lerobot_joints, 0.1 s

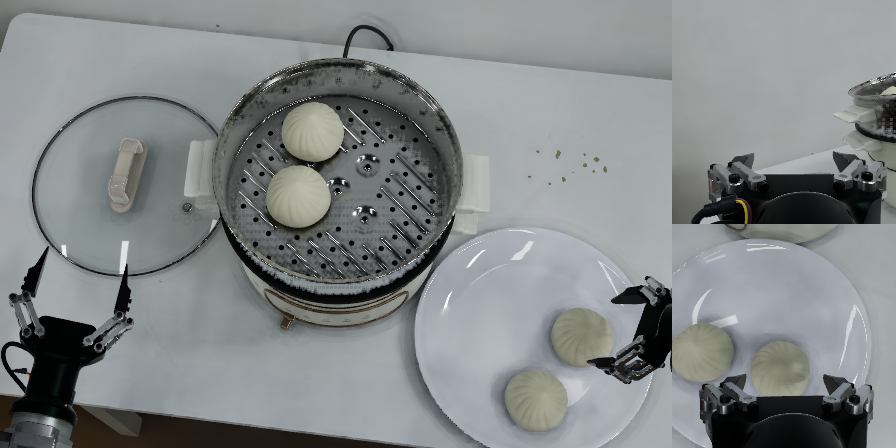R joints 38 31 -122 82 58 2 -30, 445 -342 59, 16 39 -91, 94 -34 1, 89. L joints 97 -83 -40 -112 5 -11 5, 425 286 194, 100 -2 -7, -4 -97 -26, 90. Camera 112 -37 1138, 38 4 -92, 11 -99 0
{"right_j1.pos": 38.4, "right_j2.pos": 31.4, "right_j3.pos": -122.0, "right_j4.pos": 82.2, "right_j5.pos": 58.0, "right_j6.pos": 2.3, "right_j7.pos": -29.6, "right_grip.pos": 99, "left_j1.pos": 97.2, "left_j2.pos": -83.5, "left_j3.pos": -40.0, "left_j4.pos": -112.1, "left_j5.pos": 5.2, "left_j6.pos": -11.1, "left_j7.pos": 5.3, "left_grip.pos": 100}

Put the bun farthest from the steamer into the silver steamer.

{"right_j1.pos": 33.0, "right_j2.pos": 35.0, "right_j3.pos": -120.6, "right_j4.pos": 79.5, "right_j5.pos": 59.7, "right_j6.pos": 3.6, "right_j7.pos": -27.5, "right_grip.pos": 100, "left_j1.pos": 97.2, "left_j2.pos": -83.5, "left_j3.pos": -40.0, "left_j4.pos": -112.1, "left_j5.pos": 5.2, "left_j6.pos": -11.1, "left_j7.pos": 5.3, "left_grip.pos": 100}
